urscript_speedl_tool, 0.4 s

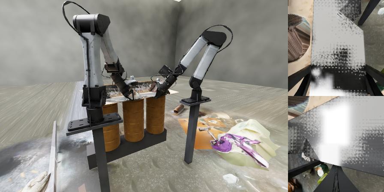R 86 235 792, -60 79 13, 76 51 41, 0. L -99 223 760, 44 85 30, 47 7 -88, 92. Camera 238, 0 28 96, 100 1 0

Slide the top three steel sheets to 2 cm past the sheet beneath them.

speedl(in_tool([0.000, 0.000, 0.000, 0.00, 0.00, 0.00]), a=5) # right
rq_move(255) # right
speedl(in_tool([0.004, 0.001, 0.000, 0.00, 0.00, 0.01]), a=5) # left
rq_move(0) # left
